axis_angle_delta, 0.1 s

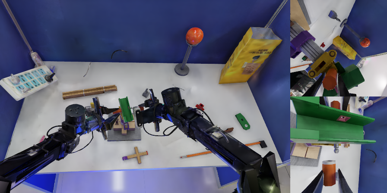R 385 -56 157, 46 62 -64, 71 18 68, 19. L 368 42 164, 56 -75 -34, 67 18 73, 16. Camera -2 9 853, 54 -10 -84, -6 -99 8

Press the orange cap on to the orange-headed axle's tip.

right position: 0.4 1.3 1.0; rotation: 0.40 -0.84 -0.38 3.0; gripper: 0.8
left position: 0.0 0.0 0.0; rotation: 0.52 0.29 0.81 0.1; gripper: 0.2
